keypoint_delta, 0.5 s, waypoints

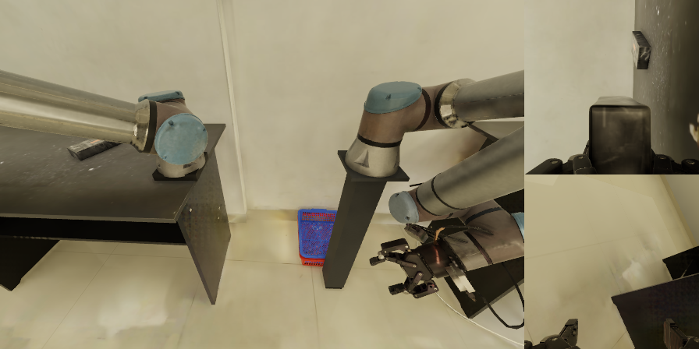R 293 556 285, -77 64 4, -55 -69 47, 87. L -852 279 351, -6 0 100, 0 100 0, 49. Camera 1115, -2 59 81, 100 3 0

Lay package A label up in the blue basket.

R500500500502503498498497502 L642511377526489494519569501
